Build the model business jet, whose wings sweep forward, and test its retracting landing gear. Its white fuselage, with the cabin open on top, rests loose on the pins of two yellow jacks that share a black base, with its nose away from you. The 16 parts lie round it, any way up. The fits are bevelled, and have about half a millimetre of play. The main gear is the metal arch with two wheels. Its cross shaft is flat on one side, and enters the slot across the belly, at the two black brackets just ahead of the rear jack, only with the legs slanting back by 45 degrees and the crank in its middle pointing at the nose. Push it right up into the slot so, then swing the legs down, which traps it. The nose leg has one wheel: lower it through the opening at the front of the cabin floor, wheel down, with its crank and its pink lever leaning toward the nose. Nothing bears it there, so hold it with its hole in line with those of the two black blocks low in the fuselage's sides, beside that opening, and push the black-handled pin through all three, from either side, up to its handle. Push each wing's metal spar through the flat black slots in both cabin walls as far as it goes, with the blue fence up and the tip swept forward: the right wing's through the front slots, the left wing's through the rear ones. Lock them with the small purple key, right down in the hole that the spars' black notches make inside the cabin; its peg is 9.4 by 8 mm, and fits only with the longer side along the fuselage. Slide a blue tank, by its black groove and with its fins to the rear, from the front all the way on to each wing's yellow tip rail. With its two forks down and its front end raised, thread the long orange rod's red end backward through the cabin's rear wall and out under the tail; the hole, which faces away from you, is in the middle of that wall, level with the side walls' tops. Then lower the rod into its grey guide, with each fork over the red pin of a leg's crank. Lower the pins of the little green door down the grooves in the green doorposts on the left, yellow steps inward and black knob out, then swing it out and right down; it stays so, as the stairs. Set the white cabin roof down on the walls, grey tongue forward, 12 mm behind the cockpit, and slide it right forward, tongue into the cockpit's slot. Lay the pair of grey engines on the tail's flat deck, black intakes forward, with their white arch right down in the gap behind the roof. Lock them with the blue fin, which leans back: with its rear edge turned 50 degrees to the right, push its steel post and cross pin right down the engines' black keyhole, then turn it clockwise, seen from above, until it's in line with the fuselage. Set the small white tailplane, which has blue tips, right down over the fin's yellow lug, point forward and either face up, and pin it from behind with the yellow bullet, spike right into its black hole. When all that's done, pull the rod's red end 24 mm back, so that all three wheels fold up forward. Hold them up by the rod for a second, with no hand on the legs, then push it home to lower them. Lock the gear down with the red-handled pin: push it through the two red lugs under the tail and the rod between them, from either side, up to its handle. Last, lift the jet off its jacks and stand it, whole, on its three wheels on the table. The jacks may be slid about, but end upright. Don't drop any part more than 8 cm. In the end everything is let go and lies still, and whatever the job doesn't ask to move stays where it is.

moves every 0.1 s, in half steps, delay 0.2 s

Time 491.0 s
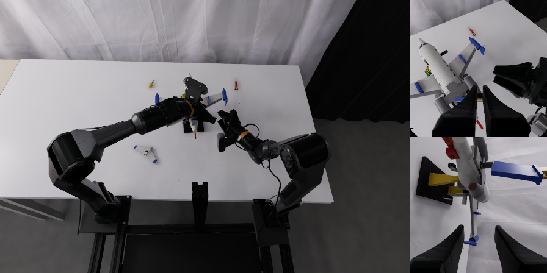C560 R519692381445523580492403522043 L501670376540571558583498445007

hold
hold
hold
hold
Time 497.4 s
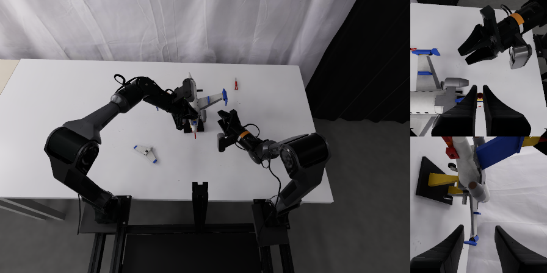C560 R519692381445523580492403522043 L495674370570572506510499400008

L502496500500502498508
L503492497
L503492497
L503494497
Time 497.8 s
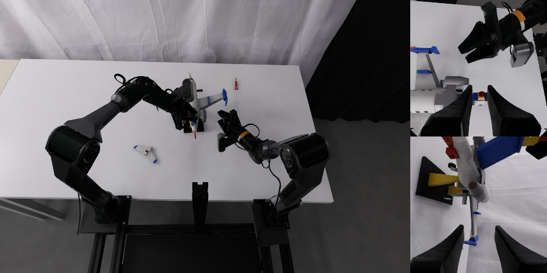C560 R519692381445523580492403522043 L495675371570572505509498400020

L491482498
L481468496
L472458496
L466454496
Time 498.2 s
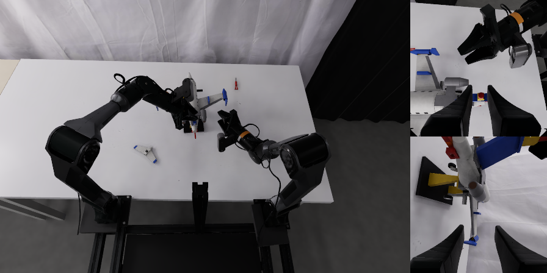C560 R519692381445523580492403522043 L494674371570571504509498400020

L474468496
L485482495
L493492498
L496494499
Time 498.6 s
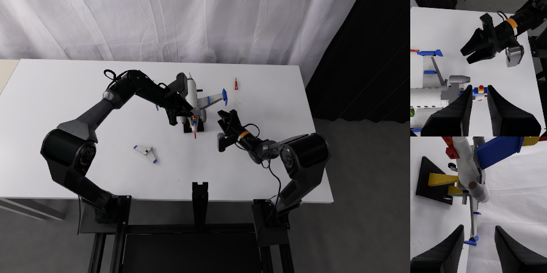C560 R519692381445523580492403522043 L490668371571571504508498400020

L496494499
L496496499
L498496499
hold
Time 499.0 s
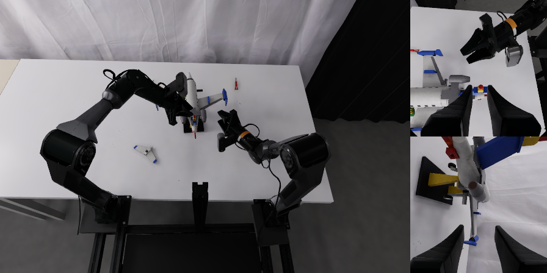C560 R519692381445523580492403522043 L490668371570571504508498400020

hold
hold
hold
L489512498492484502500
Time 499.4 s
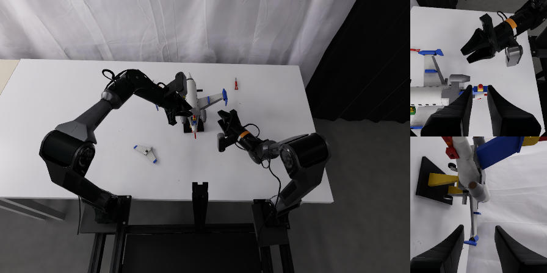C560 R519692381445523580492403522043 L490668370570571505509498400020

L477522497486470501500
L468532497482458502505
L466538502482454502505
L464540505482452502505
L464540505480450503500
